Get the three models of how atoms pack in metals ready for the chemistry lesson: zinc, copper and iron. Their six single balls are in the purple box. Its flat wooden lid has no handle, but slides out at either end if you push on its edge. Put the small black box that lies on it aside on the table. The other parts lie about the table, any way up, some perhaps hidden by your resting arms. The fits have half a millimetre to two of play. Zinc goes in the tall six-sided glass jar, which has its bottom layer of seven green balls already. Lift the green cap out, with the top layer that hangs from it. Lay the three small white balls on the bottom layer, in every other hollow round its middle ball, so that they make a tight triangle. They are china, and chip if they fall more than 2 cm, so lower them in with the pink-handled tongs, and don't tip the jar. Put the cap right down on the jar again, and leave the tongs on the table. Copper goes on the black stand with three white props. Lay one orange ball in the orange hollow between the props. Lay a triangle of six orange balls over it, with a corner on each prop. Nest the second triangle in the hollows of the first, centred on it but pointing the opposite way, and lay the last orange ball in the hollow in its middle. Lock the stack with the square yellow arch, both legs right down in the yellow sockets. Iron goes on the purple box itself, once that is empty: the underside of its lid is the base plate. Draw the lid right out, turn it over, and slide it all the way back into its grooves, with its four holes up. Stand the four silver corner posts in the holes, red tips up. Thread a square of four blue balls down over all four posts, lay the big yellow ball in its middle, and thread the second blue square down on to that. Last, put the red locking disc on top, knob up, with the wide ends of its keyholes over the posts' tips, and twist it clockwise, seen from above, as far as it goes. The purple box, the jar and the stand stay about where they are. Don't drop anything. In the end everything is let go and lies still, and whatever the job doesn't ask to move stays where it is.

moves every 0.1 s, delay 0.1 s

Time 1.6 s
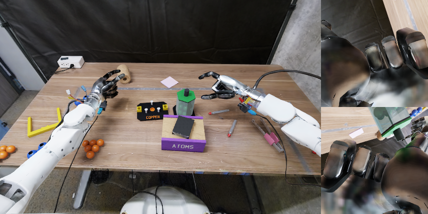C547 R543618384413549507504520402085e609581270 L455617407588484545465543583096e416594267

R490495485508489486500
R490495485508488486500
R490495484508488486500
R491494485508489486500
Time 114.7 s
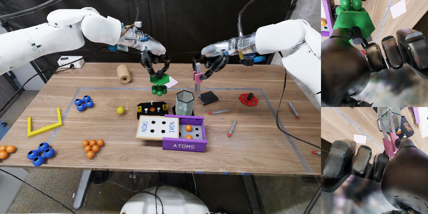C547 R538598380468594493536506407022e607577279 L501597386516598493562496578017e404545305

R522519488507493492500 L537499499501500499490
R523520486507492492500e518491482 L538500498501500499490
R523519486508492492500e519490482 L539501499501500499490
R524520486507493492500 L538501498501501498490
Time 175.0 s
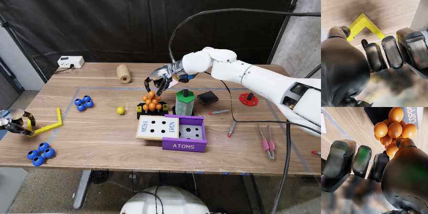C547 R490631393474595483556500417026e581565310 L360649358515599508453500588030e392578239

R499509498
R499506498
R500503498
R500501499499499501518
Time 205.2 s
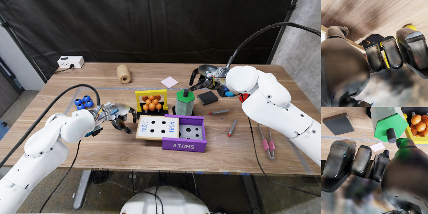C547 R533613384451586516468500405025e605585268 L470642356534594499503500600037e408593239

R533504500500509500500
R540506500500511500500
R526505498500507500500
R526505499499506500500
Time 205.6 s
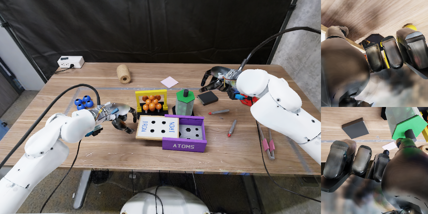C547 R545615384453586522458500409025e607585264 L470642356534594499503500600037e408593239

R532505500499508500500
R541506501500511499500
R527505500500507499500
R526506499500507500500
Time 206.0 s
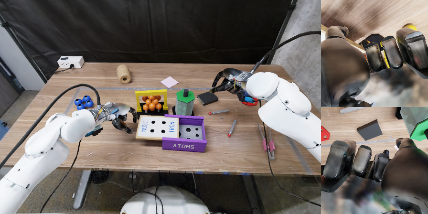C547 R555616384456586526449500414025e608585260 L470642356534594499503500600037e408593239

R533505500500509500500
R540507500499511500500e506497490
R527506500499507500500e505497494
R528506501500507499500
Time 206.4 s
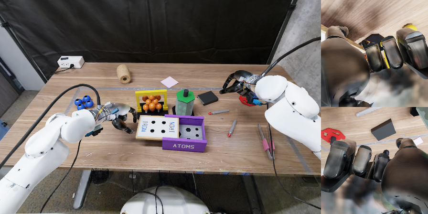C547 R567618384459586531439500420025e609585257 L470642356534594499503500600037e408593239

R533507501500508500500
R540509500499510500500
R528506500499507500500
R527506500500508500500
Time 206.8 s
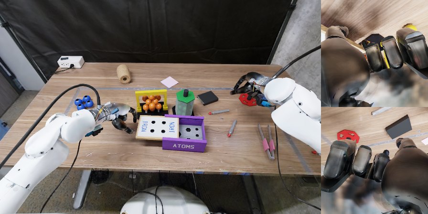C547 R579620385463586535431500427025e609585255 L470642356534594499503500600037e408593239

R532507501500509500500
R539510500499511500500
R527506500499507500500
R526506501500507500500
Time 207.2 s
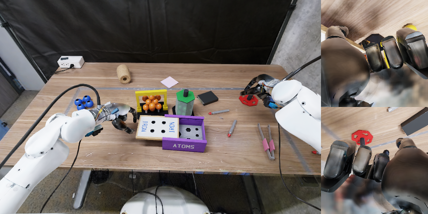C547 R590622385467586539423500436025e609586253 L470642356534594499503500600037e408593239

R532507501500509500500
R539510501499511500500
R527507500500507500500
R527506501500507500500
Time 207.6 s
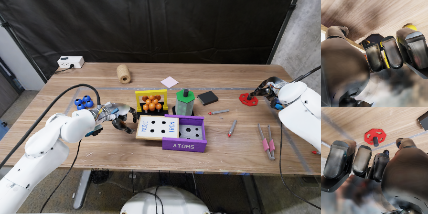C547 R602624385472586542417500445025e608587253 L470642356534594499503500600037e408593239

R532507501500509500500
R539510501499511500500
R526505501500507500500
R527505502500507500500
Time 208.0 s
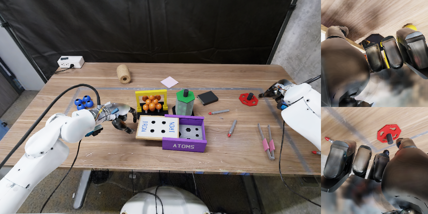C547 R613627386476586545411499454025e606588254 L470642356534594499503500600037e408593239

R533507502500509500500
R539509502500511500500
R526506501500507500500
R526506501500507500500
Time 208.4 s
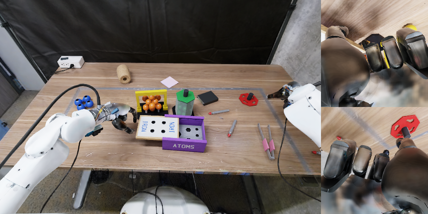C547 R624630386481586547407499464025e604589256 L470642356534594499503500600037e408593239

R532508502500509500500
R539510502500511500500
R526506502500507500500
R526507502500507500500
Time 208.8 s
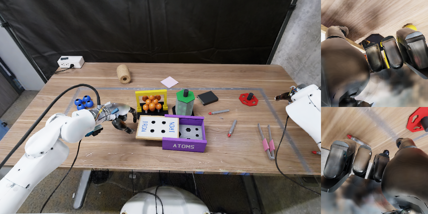C547 R636633386487586548403499475025e602590260 L470642356534594499503500600037e408593239

R531509502500509500500
R537512502500511500500
R525507502500507500500
R524509502500507501500
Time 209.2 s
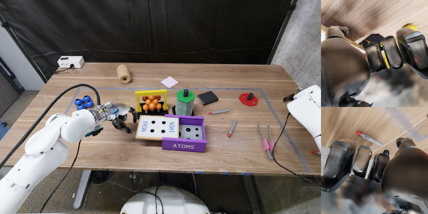C547 R647637387493587549401500486025e600590264 L470642356534594499503500600037e408593239

R529513502500508500500
R532515501500509500500
R523511501500507501500
R516512501500506501500
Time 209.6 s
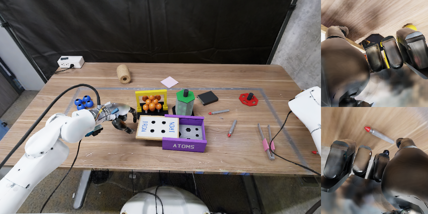C547 R657642387498587550400500496025e598590269 L470642356534594499503500600037e408593239

R511513501501505500500
R508514501500504501500
R506513500
R507508500500502500500
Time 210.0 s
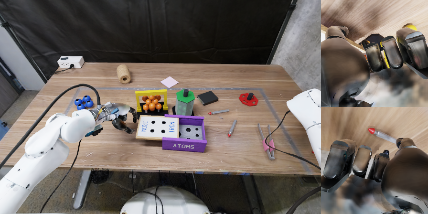C547 R661647388501587550400500502025e596589273 L470642356534594499503500600037e408593239

R506507500
R504508500500502500500
R505507500500503500500
R504507500
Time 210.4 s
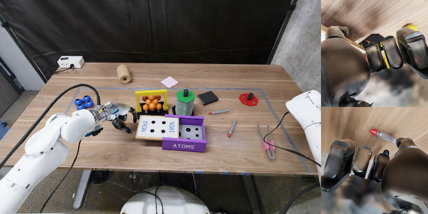C547 R662649388502587550400500504025e595589275 L470642356534594499503500600037e408593239

R504505500
R502503499
R502502499
hold
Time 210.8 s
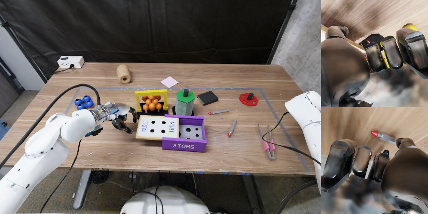C547 R663651388502587550400500505025e594589276 L470642356534594499503500600037e408593239

hold
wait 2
L507500500
L514501500500501499500
L524499498
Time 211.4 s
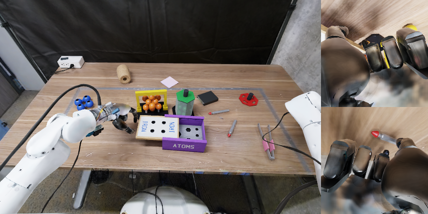C547 R663651388502587550400500505025e594589276 L472642356535594499503500600037e409594240

L527499498
L533498496
L535498495
L533497496
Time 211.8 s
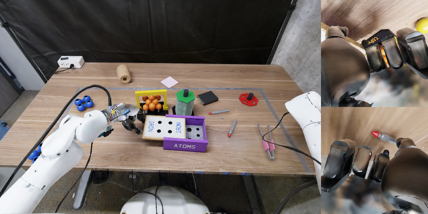C547 R663651388502587550400500505025e594589276 L482643355534594499503500600037e413596241

L530497497
L520497498
L516497499
L514498499
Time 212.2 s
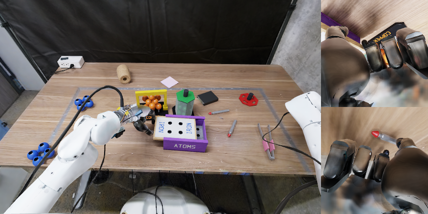C547 R663651388502587550400500505025e594589276 L490642354535594499504500600037e417599242

L516498498
L512498498
L510498499
L508499499
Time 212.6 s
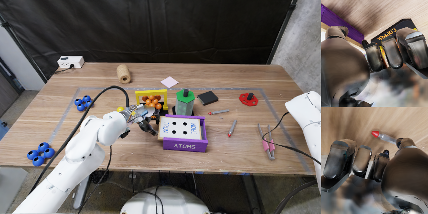C547 R663651388502587550400500505025e594589276 L495642354535594499504500600037e420600243

L509499499
L507499499
L507499499
L506499499
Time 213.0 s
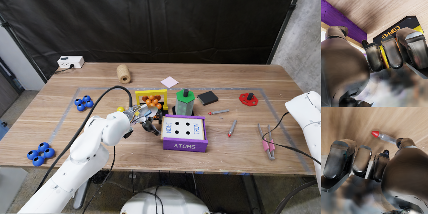C547 R663651388502587550400500505025e594589276 L497642354535594499504500600037e421600243

L505499499
L502500500
hold
hold
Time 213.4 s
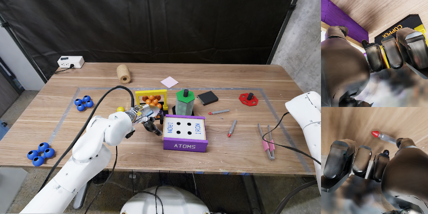C547 R663651388502587550400500505025e594589276 L498642354535594499504500600037e422601244

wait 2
L503500499
L505500499
L504500499
L502500500
hold
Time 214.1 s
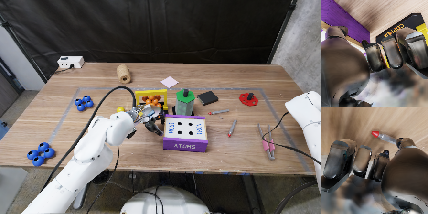C547 R663651388502587550400500505025e594589276 L500642353535594499504500600037e422601244

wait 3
R499502501
R499505501500501500500
R499507501
R498508501
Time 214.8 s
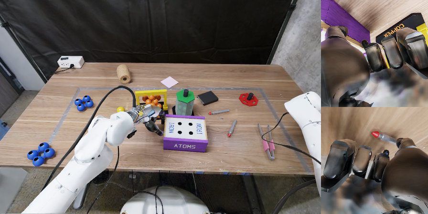C547 R663652388503587550400500506025e593589277 L500642353535594499504500600038e423601244

R499508501500501500500
R499507501
R498506501
R499504501
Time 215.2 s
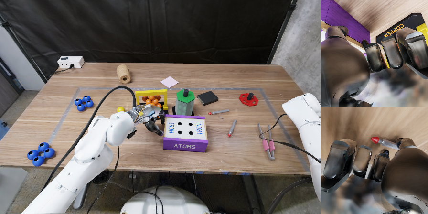C547 R663655389504587550400500506025e592589278 L500642353535594499504500600038e423601244

R499504500
R499504500
R499504500
R499505500
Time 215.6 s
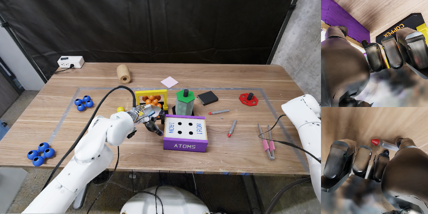C547 R663656389504586550400501506025e592588279 L500642353535594499504500600038e423601244

R499506500
R498507499
R500500500500500500500
R500500500
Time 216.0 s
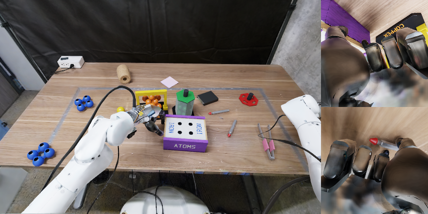C547 R663656390504586551400501506025e592588279 L500642353535594499504500600038e423601244

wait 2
R498502498499500501493
R496502496499500501493
R497502497499500501491
R499503498500500500494
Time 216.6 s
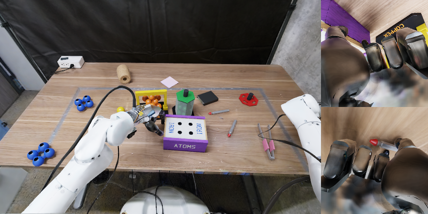C547 R663656389503586550400500507017e592588279 L500642353535594499504500600038e423601244

R499503499500500500493
R500503498499500500495
R499503499499500500491
R499503499500500500494
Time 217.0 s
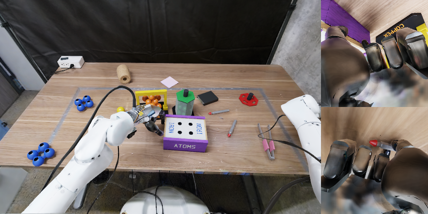C547 R663656389504586550400500507008e592589279 L500642353535594499504500600038e423601244

R499503498500500500495
R499503498499500500495
R499502499
R499502499
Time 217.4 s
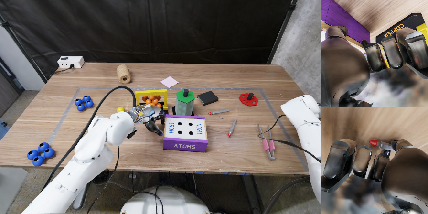C547 R663656389504586550400501507008e592589279 L500642353535594499504500600038e422601244

R500502499
R500502499
R500502499
R500502499
R500502499
R500502499
R500491499 L488493501500500499500
R500481499 L476485502501499498500
R495471499501495500495 L470483505504497493500
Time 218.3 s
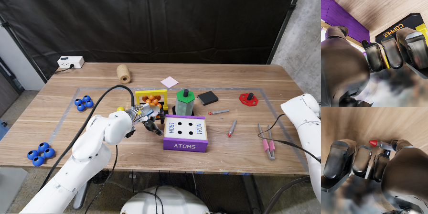C547 R662655388502587549400499507008e593589277 L496639354537593499503500600038e421600242

R492464501502489498495 L474486505506497487500
R486472497501484497495 L475490505506496485500
R479482495500481497495 L473493506505495486500
R475487493499480498495 L474492507505495486500
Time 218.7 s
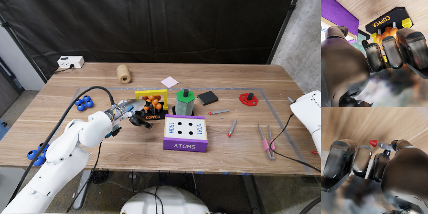C547 R654645387491587549401499484008e601589265 L487631358557581511497489599038e416598236

R475488493499479497495 L475491508505495486500
R477487493500479497495 L484496505503497492500
R476489492500480498495 L493501501
R476490492500480498495
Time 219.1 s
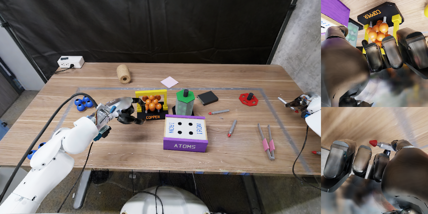C547 R644642385480587544409500459008e608586254 L481630360564575515492486599038e415597233

R476489493500480498495
R477489493500480497495
R477489494501480497495
R475490494500480498495
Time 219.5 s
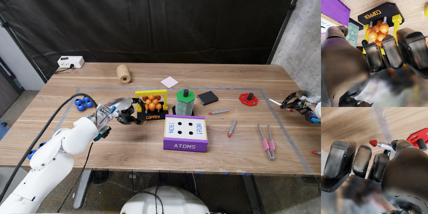C547 R632639382469588536426501433008e615581246 L481630360564575516492486599038e415597233

R475490494500480498495
R477490495500480498495
R477490494500480498495
R477490495500480498495
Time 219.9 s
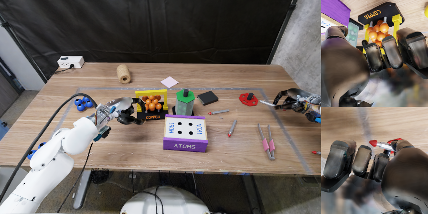C547 R622637379462589526445501416008e619576244 L481630360564575516492486599038e415597233

R476491495500480498495
R475491496500480499495
R474490497501480499495
R475490498501480498495
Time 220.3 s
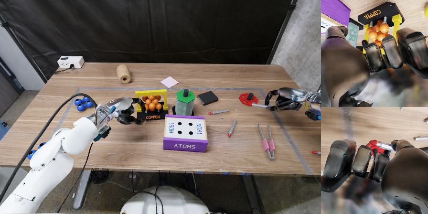C547 R612635376457589514471501404008e622572248 L481630360564575516492486599038e415597233

R475490498500480498495
R476490499500482499495
R480489501501485499495
R483491501501487499495
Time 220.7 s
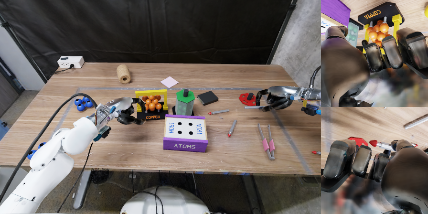C547 R602633374456590501496500400008e623569255 L481630360564575516492486599038e415597233

R491493503501493500495
R493493503501494500495
R491494501501494500495
R490494502502494500495
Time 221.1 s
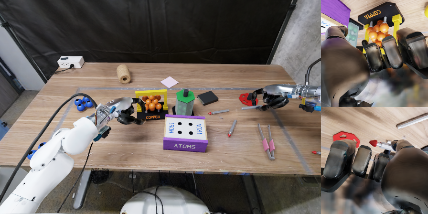C547 R598632373457590497506499400008e622568260 L481630360564575516492486599038e415597233

R491494502501494500495
R492495501501494499495
R492494502501494499495
R492495502501495500495
